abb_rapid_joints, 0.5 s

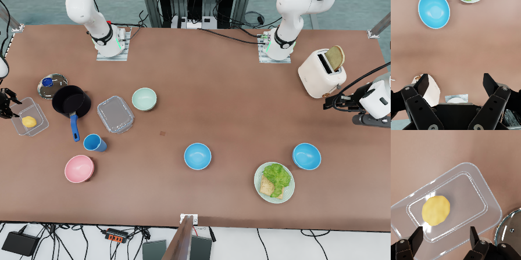R joints 98 -27 -133 -118 -28 135 66, 471 -882 119, 0 -2 -100, -99 -11 0, 71. L joints 6 9 -4 -88 -3 88 5, 565 525 399, -17 -6 -98, -5 -100 7, 89. Camera 868 35 1036, -32 -1 -95, -2 100 0
T_ROB_R: MoveAbsJ [97.6,-27.0,-132.8,-118.1,-28.0,135.2,65.6], vmax, fine, tool0;
T_ROB_R: g_MoveTo 70.7;
T_ROB_L: MoveAbsJ [5.6,9.4,-3.5,-88.5,-3.2,88.0,5.2], vmax, fine, tool0;
T_ROB_L: g_MoveTo 88.6;

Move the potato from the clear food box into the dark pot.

T_ROB_R: MoveAbsJ [102.8,-33.3,-135.2,-109.2,-29.1,130.1,71.1], vmax, fine, tool0;
T_ROB_R: g_MoveTo 70.2;
